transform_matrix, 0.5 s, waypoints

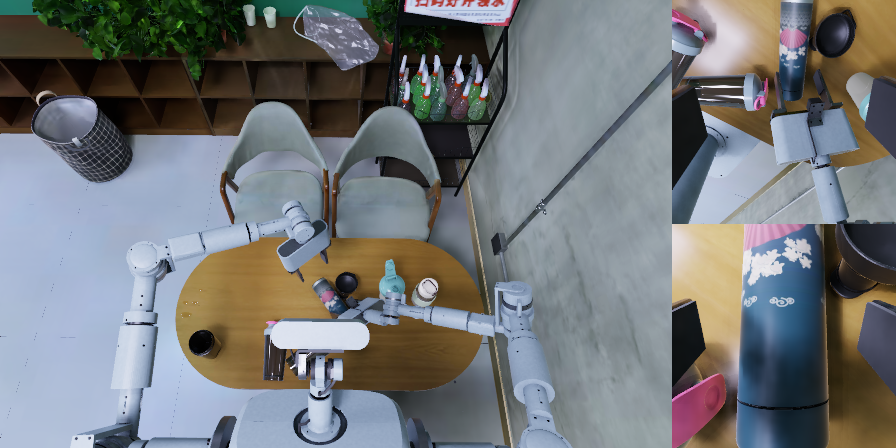R 457 -50 80, 33 45 -83, 58 -79 -20, 88. L 509 53 367, -12 -12 -99, 65 -76 1, 87. Camera 65 -22 1526, 46 0 -89, 1 -100 0
right matrix: 0.742 0.584 0.329 0.457 0.421 -0.788 0.450 -0.050 0.522 -0.196 -0.830 0.080; gripper: 0.088
left matrix: 0.754 0.645 -0.121 0.509 0.635 -0.764 -0.117 0.053 -0.168 0.011 -0.986 0.367; gripper: 0.087

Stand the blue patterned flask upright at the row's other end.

right matrix: 0.743 0.585 0.326 0.474 0.424 -0.787 0.447 -0.025 0.518 -0.194 -0.833 0.035
left matrix: 0.755 0.645 -0.121 0.509 0.634 -0.764 -0.117 0.053 -0.168 0.011 -0.986 0.367; gripper: 0.088
